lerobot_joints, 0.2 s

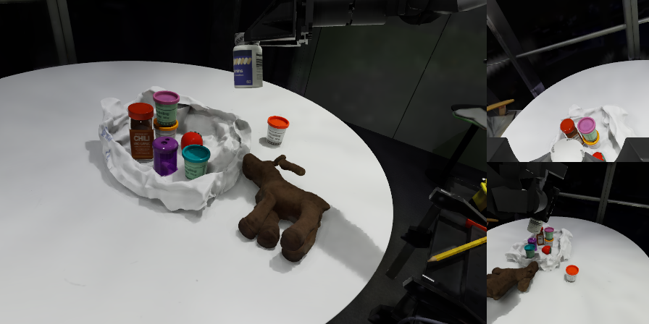R joints -3 96 63 19 -30 13, 490 65 250, 87 45 -20, 37 -86 -34, 36. Camera 201 482 360, 45 -69 -56, -78 -61 14
{"j1.pos": -3.5, "j2.pos": 95.9, "j3.pos": 63.4, "j4.pos": 18.8, "j5.pos": -30.2, "j6.pos": 13.2, "grip.pos": 48}

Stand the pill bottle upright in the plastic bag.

{"j1.pos": -1.4, "j2.pos": 97.0, "j3.pos": 55.2, "j4.pos": 36.6, "j5.pos": -31.9, "j6.pos": 8.2, "grip.pos": 0}
